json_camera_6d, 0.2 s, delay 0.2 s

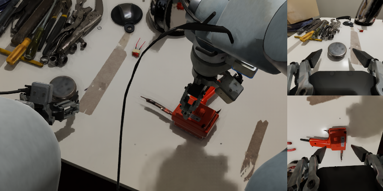R 116 20 1038, -7 52 85, -54 70 -47, 82. L -206 -16 1116, 16 -49 86, 98 15 -10, 94. Camera 952, 0 -56 -83
{"right": {"position": [0.116, 0.020, 1.038], "rotation": [0.838, 0.496, -0.230, -0.542, 0.697, -0.469], "gripper": 0.082}, "left": {"position": [-0.206, -0.016, 1.116], "rotation": [0.083, -0.861, -0.502, 0.983, 0.152, -0.098], "gripper": 0.094}}

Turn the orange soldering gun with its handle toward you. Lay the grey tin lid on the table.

{"right": {"position": [0.114, 0.031, 1.053], "rotation": [0.838, 0.495, -0.227, -0.540, 0.699, -0.469], "gripper": 0.081}, "left": {"position": [-0.203, -0.020, 1.134], "rotation": [0.085, -0.860, -0.503, 0.983, 0.153, -0.097], "gripper": 0.094}}
